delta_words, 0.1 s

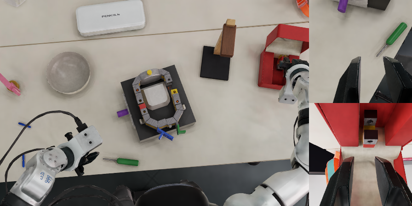R 376 864 333, 12 72 69, -98 0 17, 25. L -153 823 87, 41 87 28, 57 0 -82, 27. Camera 938, 0 97 24, 100 0 0

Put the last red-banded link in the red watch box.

R left 23 up 28 near 6 tipnear 2 ccw 3 tipleft 1 open 5 L right 0 tipaway 0 open 1
